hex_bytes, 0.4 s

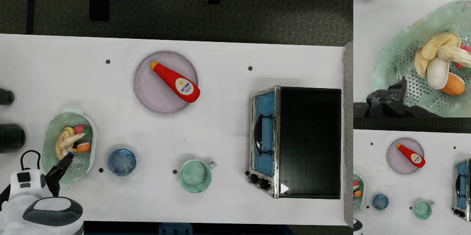R -376 788 -123, -15 94 31, 68 -13 73, 82. Camera 935, 3 100 4, 100 -3 0

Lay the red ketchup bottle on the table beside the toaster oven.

8CDA7C88078D791811000
